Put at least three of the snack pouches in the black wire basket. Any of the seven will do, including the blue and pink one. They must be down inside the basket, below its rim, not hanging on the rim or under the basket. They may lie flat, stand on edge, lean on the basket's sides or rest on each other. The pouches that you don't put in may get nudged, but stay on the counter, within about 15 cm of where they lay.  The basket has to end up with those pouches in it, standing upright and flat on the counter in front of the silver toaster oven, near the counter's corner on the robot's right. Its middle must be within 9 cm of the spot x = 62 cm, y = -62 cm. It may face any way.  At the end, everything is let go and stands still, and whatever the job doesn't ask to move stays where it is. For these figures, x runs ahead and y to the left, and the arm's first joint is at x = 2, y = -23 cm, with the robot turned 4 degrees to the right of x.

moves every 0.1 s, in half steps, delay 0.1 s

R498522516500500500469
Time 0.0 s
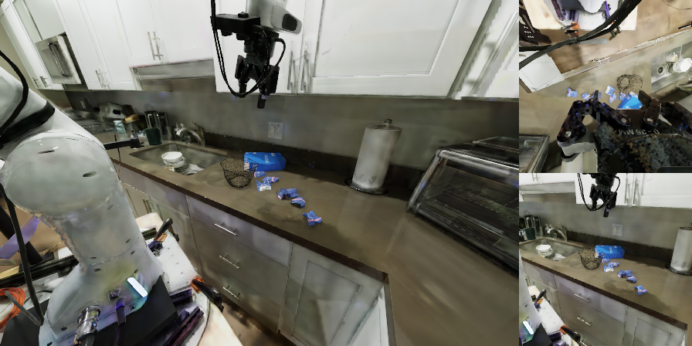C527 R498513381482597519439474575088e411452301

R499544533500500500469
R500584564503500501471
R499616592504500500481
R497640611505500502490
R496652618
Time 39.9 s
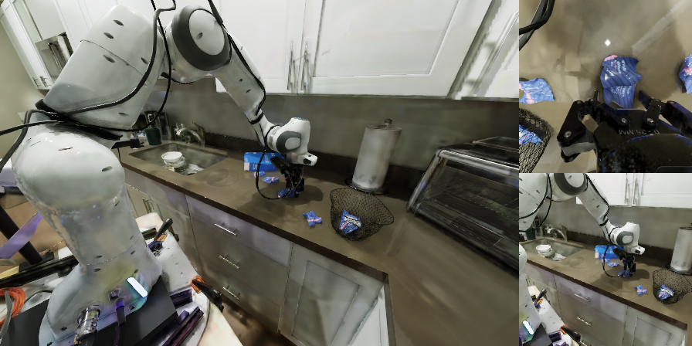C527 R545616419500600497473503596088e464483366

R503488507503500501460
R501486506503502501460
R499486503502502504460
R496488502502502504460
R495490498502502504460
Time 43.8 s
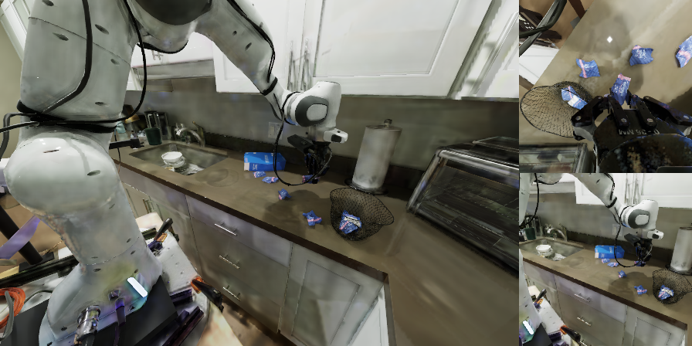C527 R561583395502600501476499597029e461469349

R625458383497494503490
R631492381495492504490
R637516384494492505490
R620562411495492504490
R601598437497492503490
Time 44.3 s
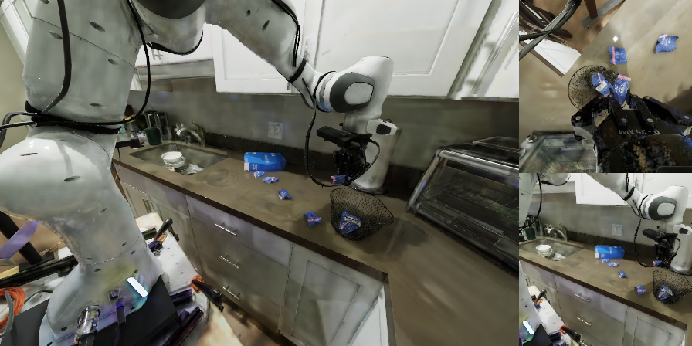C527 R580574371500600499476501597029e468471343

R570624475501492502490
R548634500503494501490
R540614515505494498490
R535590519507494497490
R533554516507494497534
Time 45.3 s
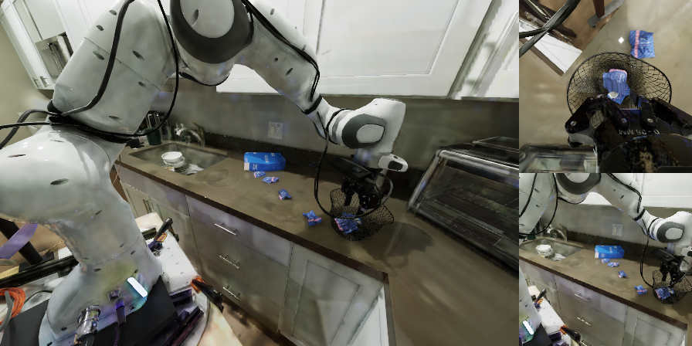C527 R587596364498600495475504597058e480484346

R523514507507496497500
R518514505
R511510504
R503504503
hold
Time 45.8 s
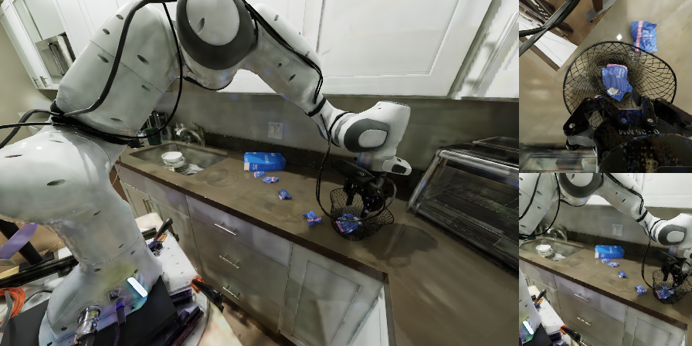C527 R590598365499600499473501596062e482486346

R498496501
R497496499
R496496500
R495498498
R495498498
R495498498
R495498498
R495498498
R495472498
R496446500
R492400497
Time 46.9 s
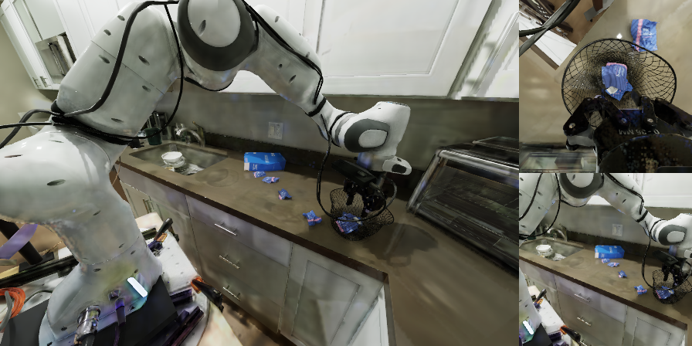C527 R591597366500600499473501596062e482486346

R486360493
R460346478497500503526
R435350463495500502526
R423388455493500503523
R417426456492500506514
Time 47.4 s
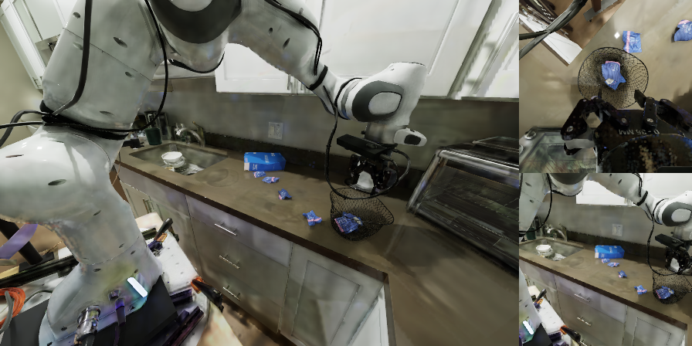C527 R590575365501600502473498596078e476477342

R432464465492502506506
R450488476492502506500
R466500482491502504500
R476502486490502502500
R484500488492502501500
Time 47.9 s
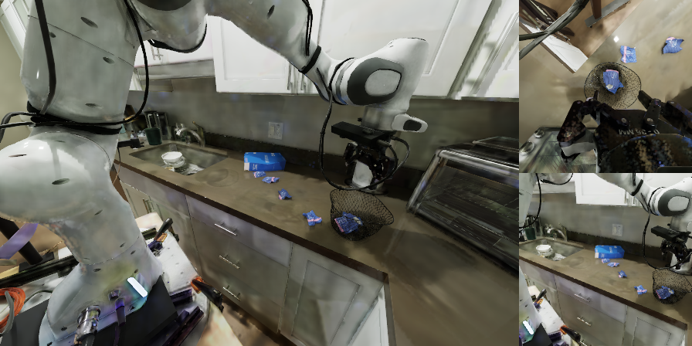C527 R582568361500600502472498596088e469469339

R486498489492502501500
R489494490494502501500
R492494492
R494496496
R497498499
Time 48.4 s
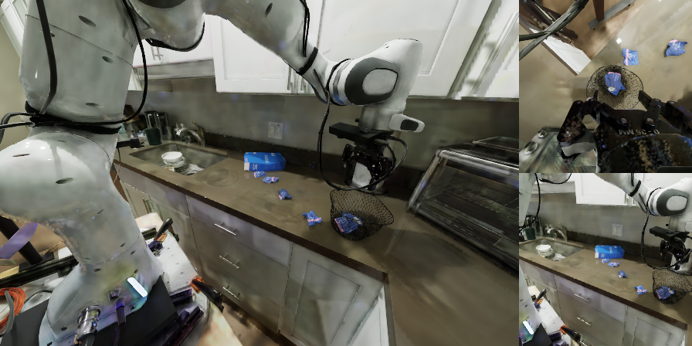C527 R581568360500600499473501596088e468469339

hold
hold
hold
hold
hold
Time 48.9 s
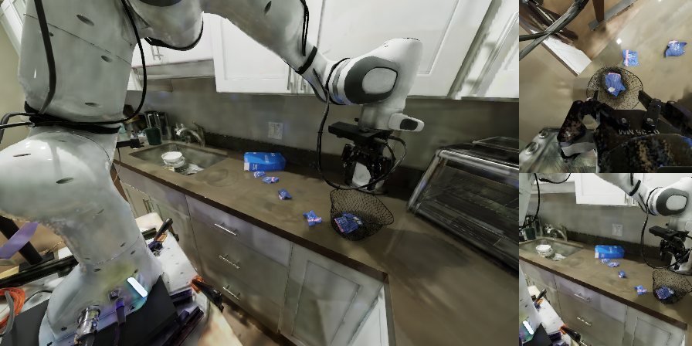C527 R580568360499600499473501596088e467468339

hold
hold
hold
hold
hold
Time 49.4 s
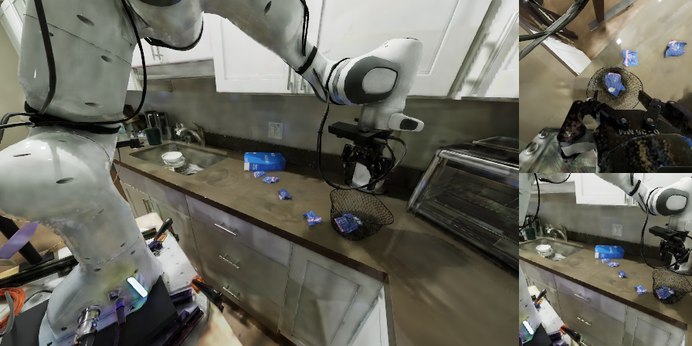C527 R580568360499600499473501596088e467468339

hold
hold
hold
hold
hold
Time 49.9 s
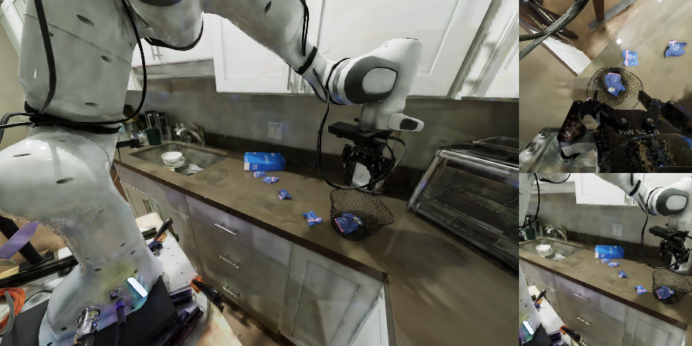C527 R580568360499600499473501596088e467468339

done
